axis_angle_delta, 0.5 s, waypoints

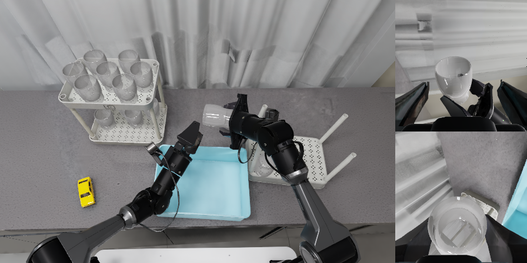R 411 -97 261, 65 40 -65, -74 13 -66, 63. L 366 -15 258, 82 -52 25, -22 11 97, 92. Camera 1 -8 852, 52 -1 -85, -2 -100 0

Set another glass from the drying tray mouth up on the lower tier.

right position: 0.4 0.2 1.6; rotation: 0.44 -0.90 -0.04 3.7; gripper: 5.1
left position: 0.0 -0.2 -0.1; rotation: 0.62 0.00 -0.78 0.7; gripper: 9.3
